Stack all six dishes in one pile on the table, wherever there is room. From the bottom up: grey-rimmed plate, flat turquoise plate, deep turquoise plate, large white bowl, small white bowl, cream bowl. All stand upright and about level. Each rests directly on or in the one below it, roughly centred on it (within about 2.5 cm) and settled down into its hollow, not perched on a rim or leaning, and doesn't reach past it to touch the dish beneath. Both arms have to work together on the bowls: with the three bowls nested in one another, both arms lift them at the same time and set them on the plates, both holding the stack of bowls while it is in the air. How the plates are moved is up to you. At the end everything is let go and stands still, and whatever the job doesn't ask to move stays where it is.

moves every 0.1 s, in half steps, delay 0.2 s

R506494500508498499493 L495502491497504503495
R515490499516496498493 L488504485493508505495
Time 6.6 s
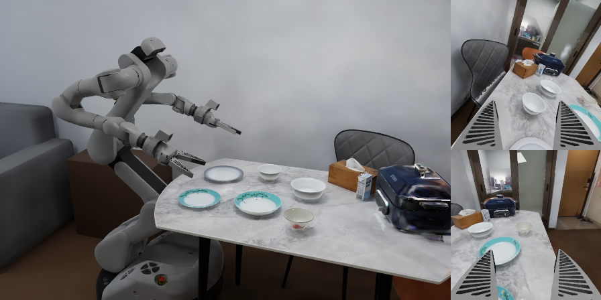C520 R473661637589536471468501405117e328615707 L514662754587536467479467408118e357610798

R534486507522490501482 L482506473488514509489e515500552
R550484516526484501487 L477510466486518514492e523502568
R565484528523480505482 L472514459488522515487
R572488534518478508488e613646395 L474512456488520513490
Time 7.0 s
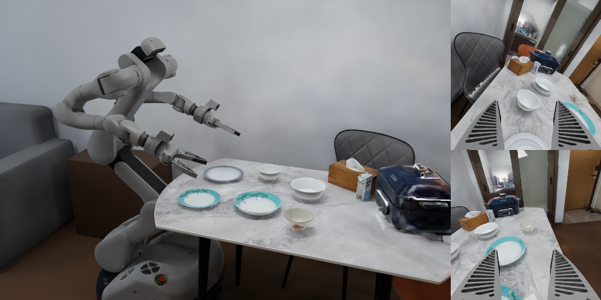C520 R478661638589541482474514404097e334626701 L510663750582538458474459413106e359610803

R559486528512482504494e596608408 L481508466491514510500e523504545
R558488526506484506488 L481510471491512510490e525502551
R561500533508482510488 L476518468491514512489
R565496532507482508495e600550360 L476518468492514513495
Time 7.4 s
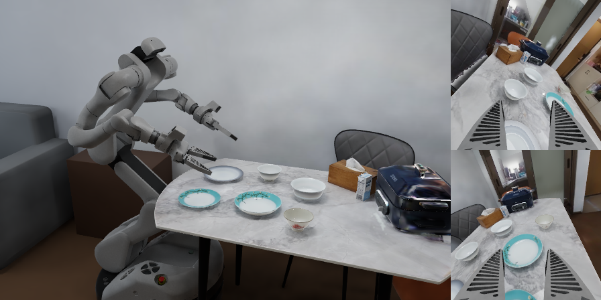C520 R491661647587549501487525404074e355649682 L505665743573541445468449420087e364613812

R563500526506484511490e569520337 L475516466492514513489
R562512531506482517490e571502332 L475518466492514513489
R569514537505480519495e591494340 L476520468492512513495e528520526
R573514537505480519490e596482348 L475522466493512515488e530520525
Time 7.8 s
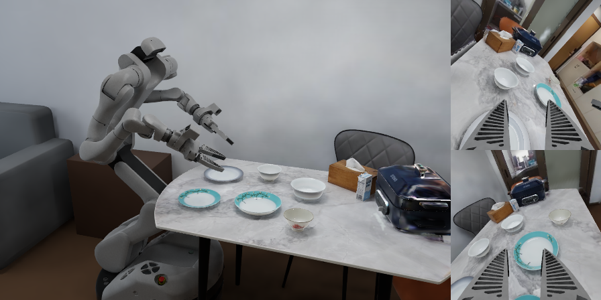C520 R499662653584553512494530405061e371655663 L501668737564543437466442426073e368615816

R572514529502480518489e591468363 L473524467493512515488
R567508516498486513495 L473522467493512515495
R562506524502486512491 L473524465491510516487
R564506530502486512490e576452417 L472526463491510516487
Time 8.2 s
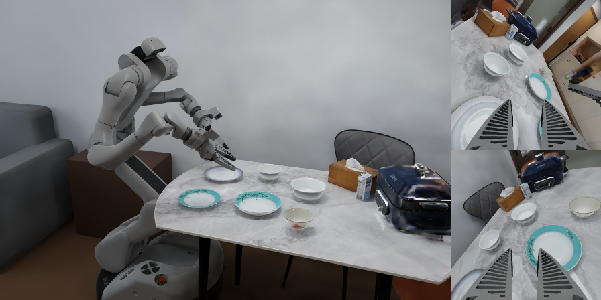C520 R512667664573563526504534406050e386651639 L495672730554546429468434433060e373620820

R563504528502488512500e575446420 L472526463493510517495
R563504522502490510500 L472526463493510517487
R565504526502488510500 L471526461491508516487e535516519
R562502535502488512500e594456472 L471528461492508518494e535510528
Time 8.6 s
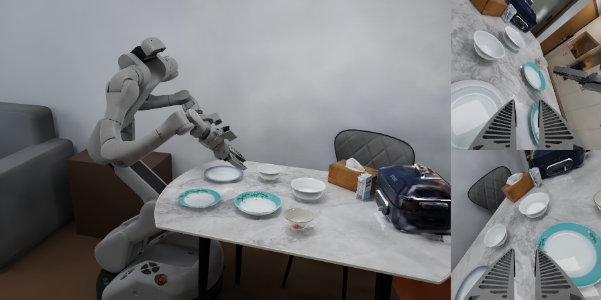C520 R522671672563569535509538408040e402644627 L489677723543547423472426439039e379625821

R562500537502488512490e590450474 L471532466493508517490
R570496528501490508490 L470532464493508517489
R566498536503490509500 L467530463493506517495
R559506545503488509500e589458512 L469530462493506517500e534510518
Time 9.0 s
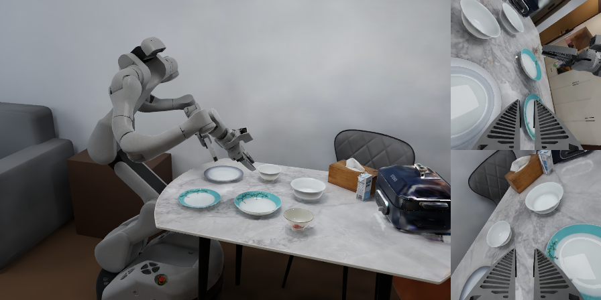C520 R533675681552574542514541410029e420637625 L483683715533547418479419445021e385629823

R559508547503488509500e587450511 L467530461492506520500e538508522
R564502536502490510500 L471536468494504519500
R560504542502490510500 L473532465493502517500
R554510551502490510500 L472530463493502517500
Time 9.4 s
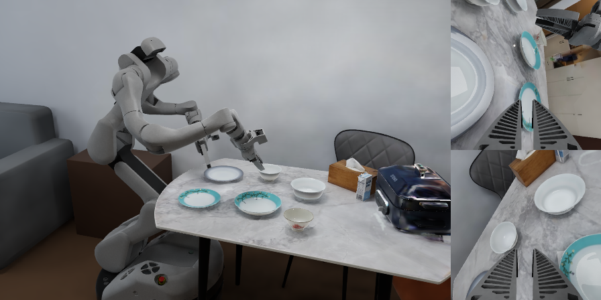C520 R544680692540578548517545413029e439628630 L475690706522547415489414450021e391633824

R545512550502490510500e572444534 L471528466493502517500e527512505
R529502534502492506500e544452510 L481518477496502512500e526504514
R539490514500498500500 L489518487497500510500
R528504520501498502500 L488514483497500510500
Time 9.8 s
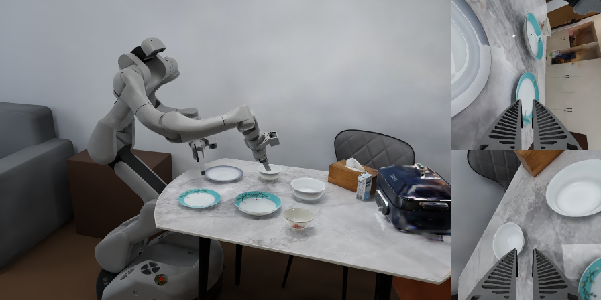C520 R550683700532579552520548414029e451621637 L470694701517546413497412453021e394635823

R520508527501496504500 L488512483496500508500
R516508522e524470515 L490510484496500506500
R512504517499498503500e519470506 L491508488496500506500e512502504
R520494508 L495506491e513502508
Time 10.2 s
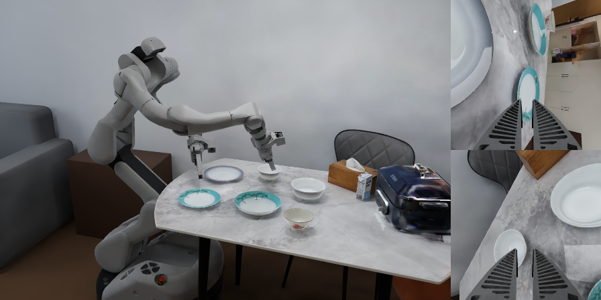C520 R553687705528580553520549415029e457616641 L467697697514544411503410456021e396636823

R514494510500498500500 L498506494499500504500
R508502510 L495506493
R507502508501498502500 L495506493499500503500
R505506509 L495506493
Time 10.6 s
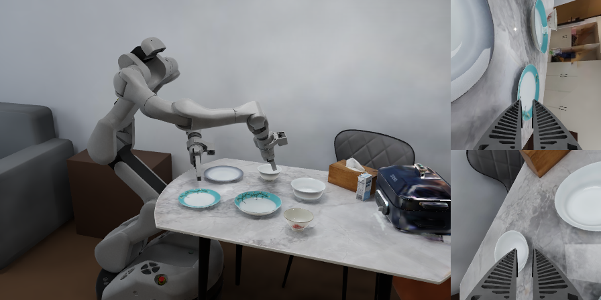C520 R556686706527580553520549415029e459613643 L466697696513544411505410457021e397637824

R507504508e513480506 L497504492499500503500
R503502503e508480497 L501502496
R512488498
R506494498
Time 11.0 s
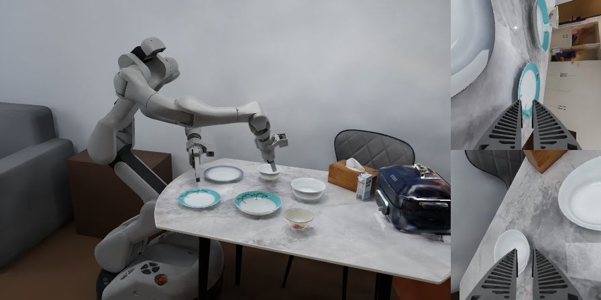C520 R556687708526581553521549415029e461611644 L465699695512544411506410457021e397637823

hold
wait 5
R499518503 L498518490
R498536507 L499536479
R496546508 L506538475
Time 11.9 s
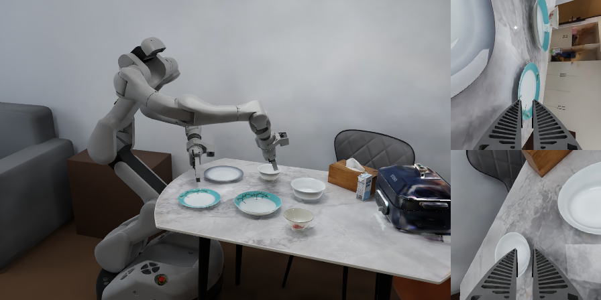C520 R557688708527580554521550416029e461611645 L464701693511543410506410457021e398639822

R495544510499498503500e502510518 L509530473
R493538511e502508516 L510518475
R500524513 L510510475
R498526511 L511508477
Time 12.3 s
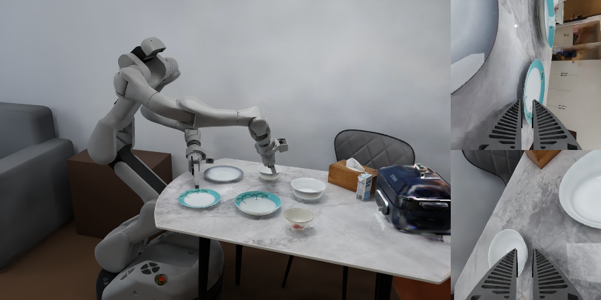C520 R556695710525580554521550416029e461613647 L464706688511543410507410458021e400642819

R494530513 L512508479
R494520506500500500470 L509504488500498500479
R496510501500500500470 L506502498500498500479
R497506499498500501490 L504502501500500500495
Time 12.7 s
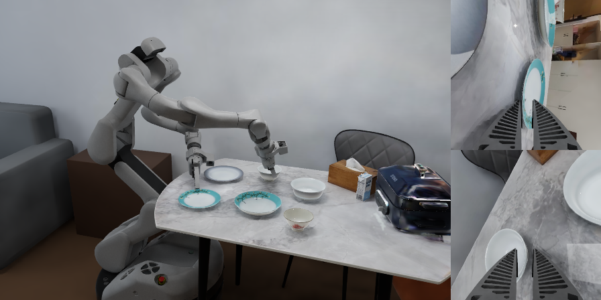C520 R556699713526580554521550416010e461614648 L465706684511543410507410458005e401644816

R497506499 L504502501
R499506498
R499506496
R497482497 L501476502
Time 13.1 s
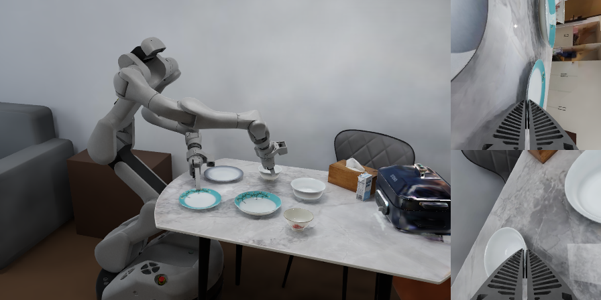C520 R556699713526580554521550416004e461614648 L466707684511543410507410458004e401644816

R497458497 L501452502
R499428498 L498426501
R500412500 L496414499
R501444497 L497446499
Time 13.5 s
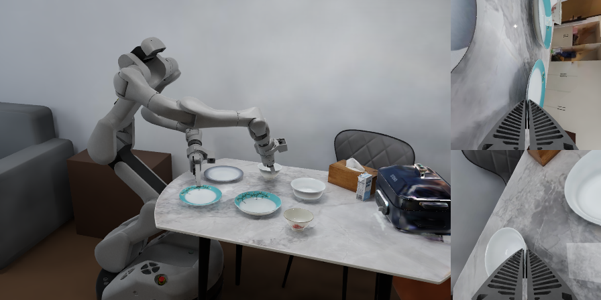C520 R556690713525581553520549415004e461612646 L466696684511543410507410458004e400643816

R499482498 L498484501
hold
hold
hold
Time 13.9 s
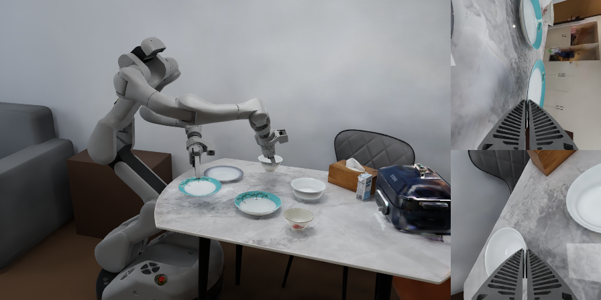C520 R556685712526581553520549415004e462610645 L466692684511543410507410458004e398643816

hold
hold
hold
hold
hold
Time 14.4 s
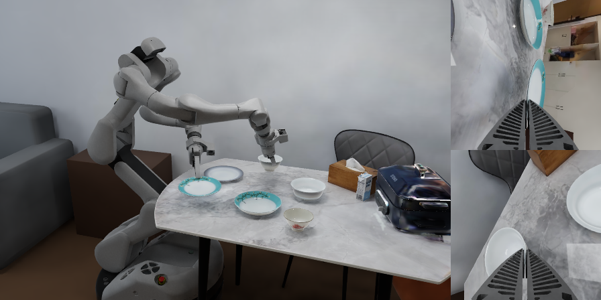C520 R556685712526581553521549415004e461610644 L466692684511543410507410458004e398642817

R508484487500508500496 L509500524
R518470472499516498496 L518500549502500499497
R526472459499520498496 L518504562
R530478453499524498496 L517506564504500501497
R533478450499524498496 L518506568
R519488470499514498496 L508506540e521476539
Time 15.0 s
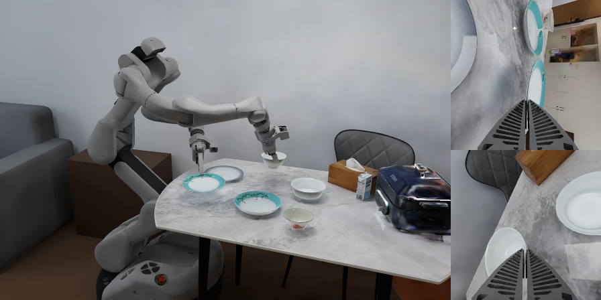C520 R560678706533581549510549413004e459611641 L471692696513544411507410457004e400639822

R522492467501514497496 L508506540e526474542
R531490457502520499496 L518506557503500501497
R537492444500524500496 L525510570
R525494463500516500496 L509506543
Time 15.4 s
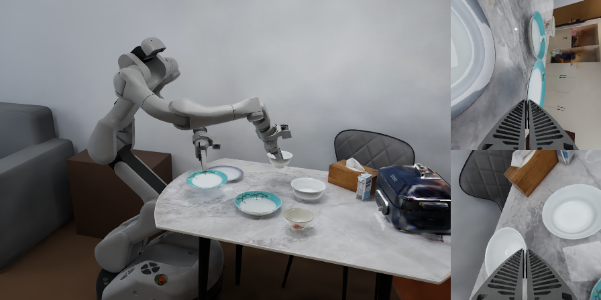C520 R565676698539580545499549413004e457612638 L475692707513545412507411456004e403634830

R525500463500518500496 L510506545e523470534
R531502455500522500496 L517504558503502501497e530460542
R536502447500524500496 L526510572
R523502464502516499496 L514508546
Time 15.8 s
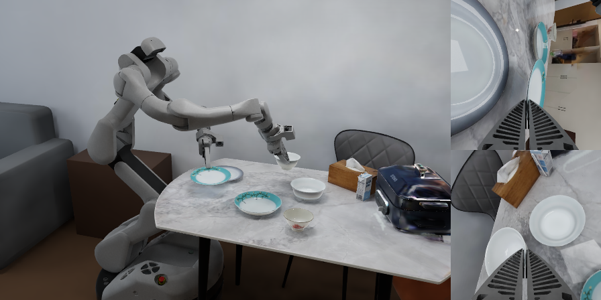C520 R571675689545580539487549414004e456612636 L478692717512546412507411455004e406629835

R523508464502516499496 L512508545
R529514456500520500496 L519506559e527456535
R534516447500524500496 L523512570504500501497e536446540
R522512467500516500496 L516514550507500502497
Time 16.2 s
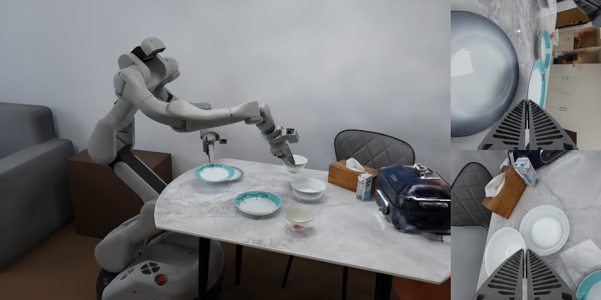C520 R576676681550580533477549416004e455614636 L482692728512545412507411455004e409623840

R519520470500518500496 L518512549
R527530463500522500496 L524508561
R527536458501524502496 L523512568e532458523
R521544465501524502496 L524512566503500501497e539450526
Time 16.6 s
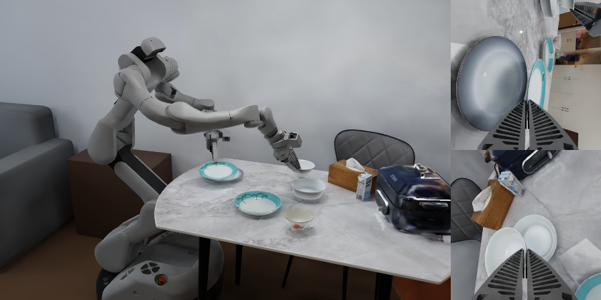C520 R581680674554580527465550421004e455616637 L486694740512548413507412453004e415616846

R517552470500524500496 L526518572506500500497
R510538481498516501496 L517514547
R504534492498510501496 L508518529e527474509
R504536494500508500496 L511526530e533474509
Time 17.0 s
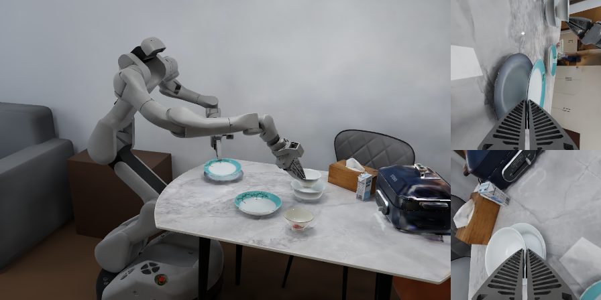C520 R585688668557580519453550427004e454620640 L490696751511548413507412452004e421609849

R501542496 L509538524
R501540497 L506536511
R501524497497500499514 L509518501502498499514
R501510497497500499510 L511504502502498499512
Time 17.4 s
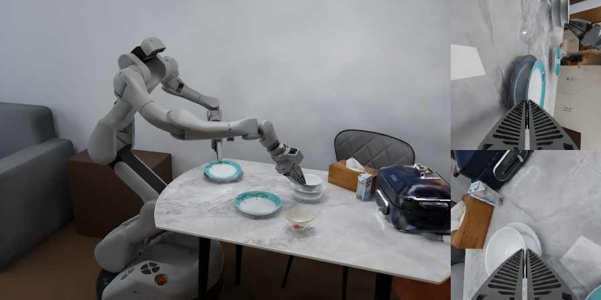C520 R585694668557580518451551429004e453622641 L490702755510549413508413452004e424607850

R501504496498500501508 L509500501502500499509e510492503
R498506494 L509502501
R499504498 L505506502
L503506503
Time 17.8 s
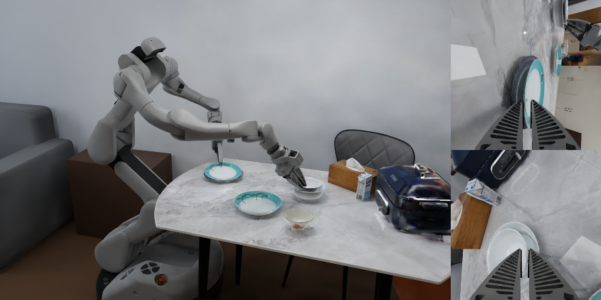C520 R585695668557580518451550429013e453622642 L491702754511549414508413451014e425608849

R495492493 L504504505508498499500
R493480486 L505504507517498500500
R491466482 L499500504524500502500
R489462483 L496502506531500504500
